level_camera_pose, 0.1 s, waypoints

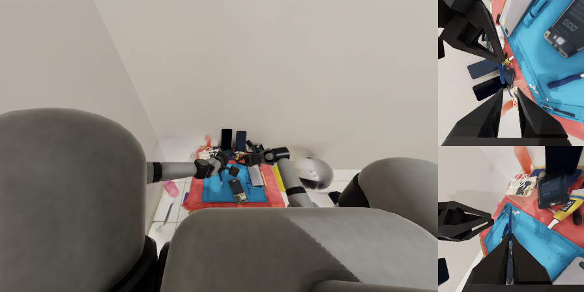R 111 572 441, -83 51 22, 54 64 54, 5. L 39 556 434, 42 67 61, -42 74 -52, 26. Base. Camera 674, 0 71 71, 100 0 0
R528643360417551522554564554005 L510639359542567561458574448026 B500500500

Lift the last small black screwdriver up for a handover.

R531643362417551522554564554000 L509638358543568559454573449026
